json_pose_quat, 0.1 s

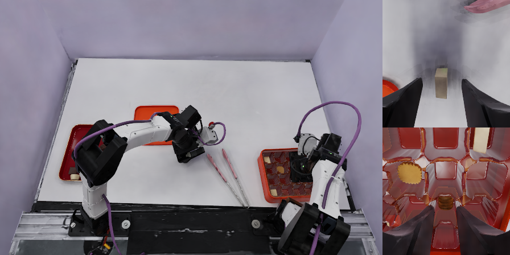R 151 -373 49, 36 3 -93, 4 -100 -1, 27. L 255 21 23, 8 -33 -94, -96 -27 1, 50. Camera -186 -1 951, 52 0 -86, -1 -100 0
{"right": {"position": [0.151, -0.373, 0.049], "rotation": [0.010, -0.983, -0.020, -0.184], "gripper": 0.027}, "left": {"position": [0.255, 0.021, 0.023], "rotation": [0.109, 0.786, -0.594, 0.136], "gripper": 0.050}}

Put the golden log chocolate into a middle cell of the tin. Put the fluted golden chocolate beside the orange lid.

{"right": {"position": [0.151, -0.373, 0.059]}, "left": {"position": [0.257, 0.022, 0.068], "rotation": [0.108, 0.784, -0.594, 0.145]}}
